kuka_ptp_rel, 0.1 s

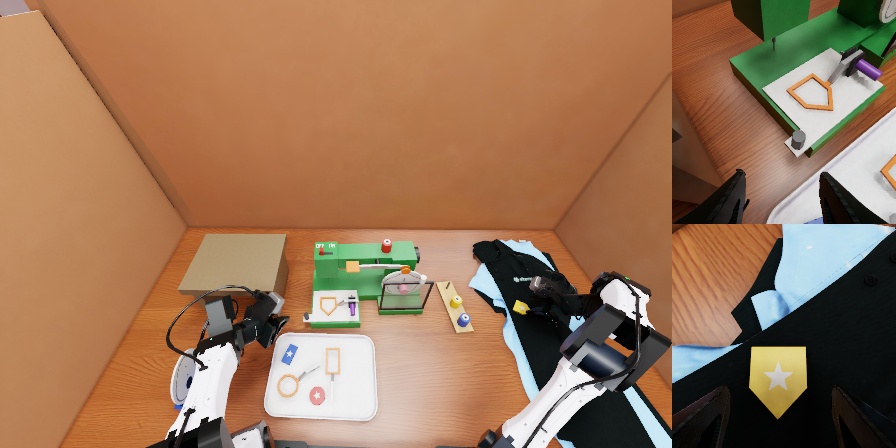R joints -47 140 118 -71 -36 -105, 384 -524 71, 41 42 -81, 81 -57 11, 57. L joints 22 70 35 -20 45 45, 301 244 150, 65 -50 -57, -61 -79 0, 42. Camera -41 52 863, 70 5 -71, 3 -100 -3

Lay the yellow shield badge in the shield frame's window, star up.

R: PTP_REL {A1 0.36, A2 0.09, A3 -0.88, A4 1.05, A5 0.15, A6 0.33}
R: GRIP(57.8)
